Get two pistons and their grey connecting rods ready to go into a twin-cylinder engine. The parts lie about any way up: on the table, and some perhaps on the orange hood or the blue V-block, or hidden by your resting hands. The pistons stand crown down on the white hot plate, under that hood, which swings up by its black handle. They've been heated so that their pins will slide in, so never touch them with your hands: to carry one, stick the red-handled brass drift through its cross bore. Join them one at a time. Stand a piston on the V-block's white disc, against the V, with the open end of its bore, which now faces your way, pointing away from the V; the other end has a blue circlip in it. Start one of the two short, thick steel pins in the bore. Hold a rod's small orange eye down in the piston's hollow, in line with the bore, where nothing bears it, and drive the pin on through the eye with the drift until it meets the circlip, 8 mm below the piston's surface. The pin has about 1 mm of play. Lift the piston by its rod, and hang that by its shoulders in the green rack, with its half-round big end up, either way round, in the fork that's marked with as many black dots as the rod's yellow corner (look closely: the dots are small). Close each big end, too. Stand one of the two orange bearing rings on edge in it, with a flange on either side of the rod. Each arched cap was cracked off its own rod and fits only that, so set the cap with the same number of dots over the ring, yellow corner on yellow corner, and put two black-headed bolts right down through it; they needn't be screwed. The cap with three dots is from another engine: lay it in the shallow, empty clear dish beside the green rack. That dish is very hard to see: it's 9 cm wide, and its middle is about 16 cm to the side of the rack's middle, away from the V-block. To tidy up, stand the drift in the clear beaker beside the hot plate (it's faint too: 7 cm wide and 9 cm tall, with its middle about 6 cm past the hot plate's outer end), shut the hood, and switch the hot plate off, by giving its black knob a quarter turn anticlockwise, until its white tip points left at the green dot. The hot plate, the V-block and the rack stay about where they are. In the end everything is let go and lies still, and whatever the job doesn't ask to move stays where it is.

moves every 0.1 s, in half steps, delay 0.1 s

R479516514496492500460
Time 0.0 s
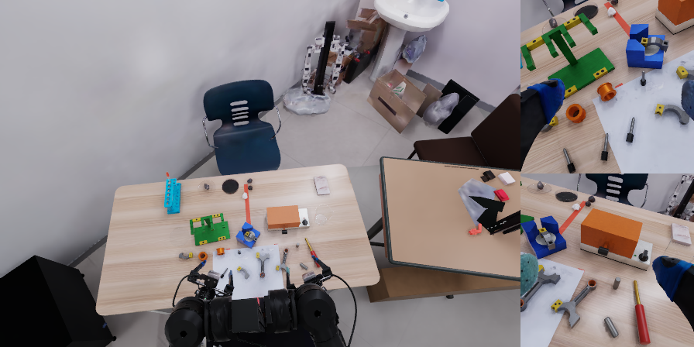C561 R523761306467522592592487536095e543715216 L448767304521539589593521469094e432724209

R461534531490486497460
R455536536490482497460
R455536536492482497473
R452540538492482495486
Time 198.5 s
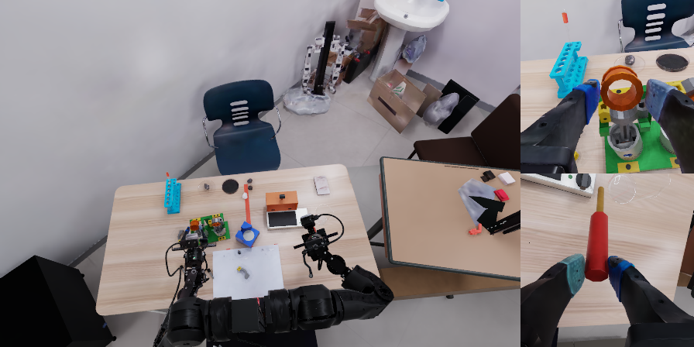C561 R541769331514588545593473524018e571717268 L420765344485512598598513514037e418742242

R542464528488512505490 L497520510518496502490
R545462536491510507490 L498526504506498501490
R547468534479506514490 L498526504
R549468540487510511490 L498526502502498500490
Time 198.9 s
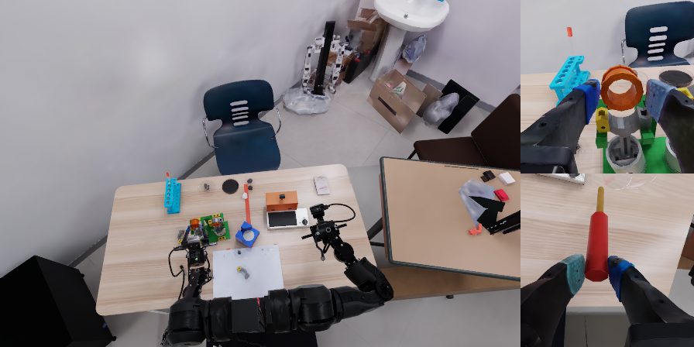C561 R549764335510595530596482523018e570716272 L420769346483501599598512516037e422745245

R535470537489508513490e497484536 L498516502
R528476529485504515490e497480538 L500510502
R534476529487506509490 L500506502
R526482522489506507490 L500504502
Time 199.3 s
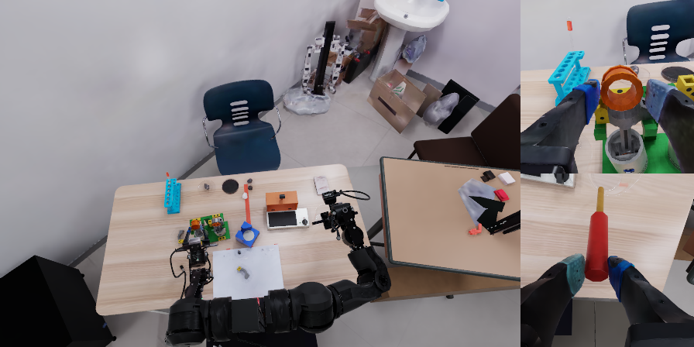C561 R557758342503598520598493520018e569714279 L420772346482500598598512518037e424746247

R513488517493504507490 L500504500
R515496513496502504490
R509504511498502504490
R505508508496502504490e499486512
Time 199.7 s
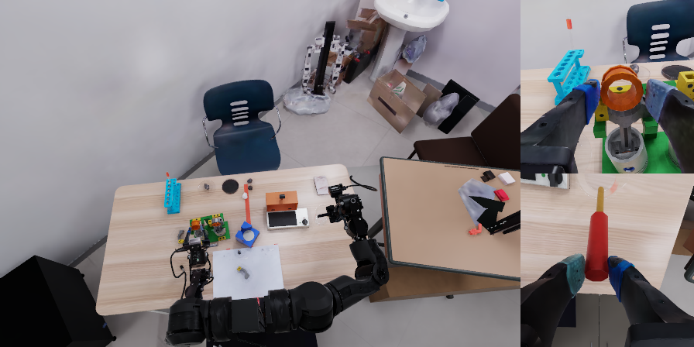C561 R560757345500599516598498518018e568712284 L420773346482500598598512518037e424746247

R505506510e501484512
R509504513500502502490
R509504511500502504490
R503504506
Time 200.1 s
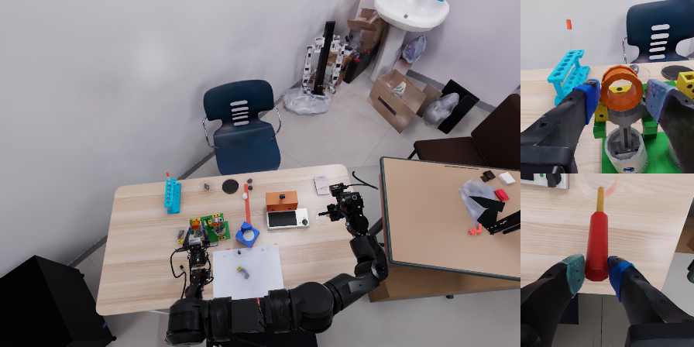C561 R561759346498599513598500518018e568711286 L420773346482500598598512518037e424746247

hold
R500496502
hold
R500496502
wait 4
R496516502 L500508502
R492534503500502498490 L500514502498500498490
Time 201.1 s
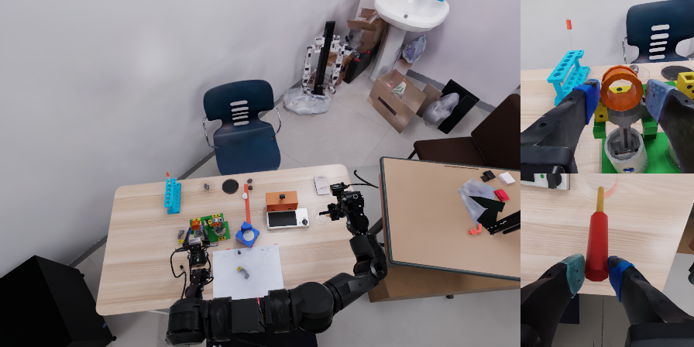C561 R561759347496599513598501518018e567711287 L420773346482500598598512517037e424746247

R492552505 L500516498
R493558507 L501514492
R497558512 L499508494506500501490
R499558514 L498504496514500503490
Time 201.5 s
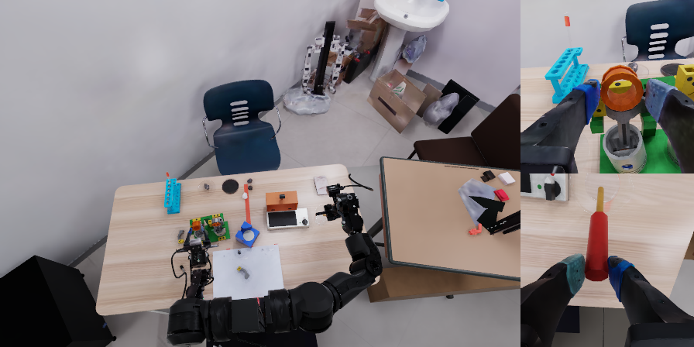C561 R559768350497599514599501517018e565714289 L420775346483499599598512517037e425747248

R499538506e491502513 L498504498508498503490
R500532504e493498511 L496506500508498503490
R503530512 L498504498514500503490
R503530510500500498490 L498506498514500503490
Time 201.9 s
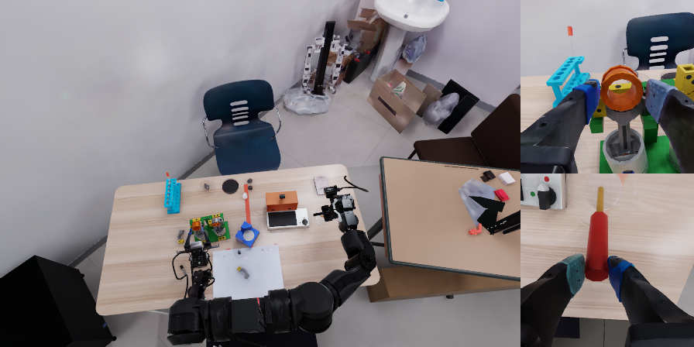C561 R559776352497599513599501517018e562716292 L420775345483489598598512518037e427748251

R497526508 L496506498510498503490
R501522506 L496506500508498503490
R500520504 L498504500508500503490
R502516504 L498502500506500503490
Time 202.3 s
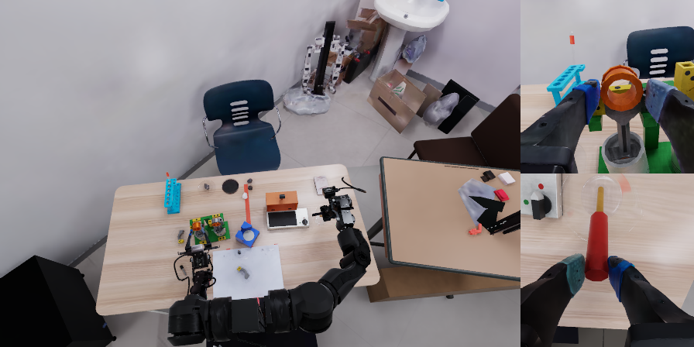C561 R558781354497599514599501517018e559717294 L420776345483481597597512519037e429748255

R502514504 L498502500506500501490
R502514502
R500516504 L498502500504500502490
R500512502
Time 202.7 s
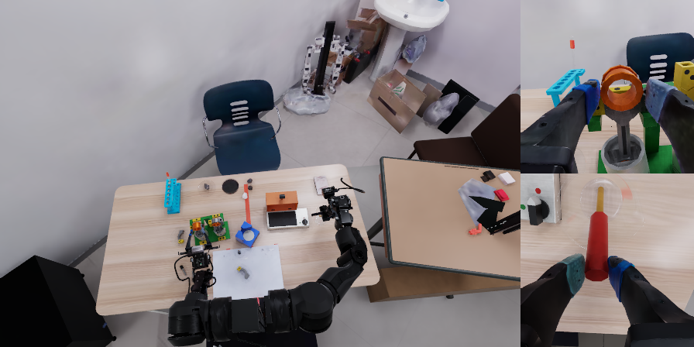C561 R558783355497599514599501517018e557718296 L420776345484477596597512519037e430748257

R500506500
hold
hold
hold
